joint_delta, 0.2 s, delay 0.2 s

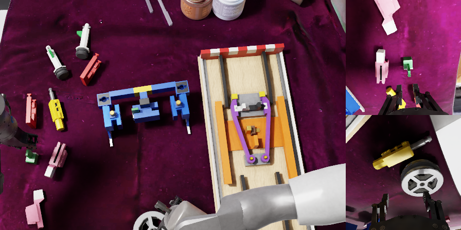R joints 73 23 -106 -120 -59 -41 58, 228 34 76, 12 22 -97, -88 47 0, 63. L joints -107 68 131 -97 43 -56 -39, 370 367 96, 0 0 -100, 5 100 0, 21. Camera 126 13 1113, 32 2 -95, 6 -100 0

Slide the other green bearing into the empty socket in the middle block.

R500500500500500500500501 L503504503504498503499501
